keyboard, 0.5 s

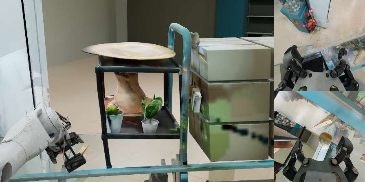R -262 555 1156, 15 71 69, -85 45 -27, 119. L -1198 199 1356, 18 57 80, 97 1 -23, 120. Camera 622, 0 27 96, 100 1 0

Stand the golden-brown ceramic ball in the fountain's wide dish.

R> a18 r12 w33 i2 q34 l31
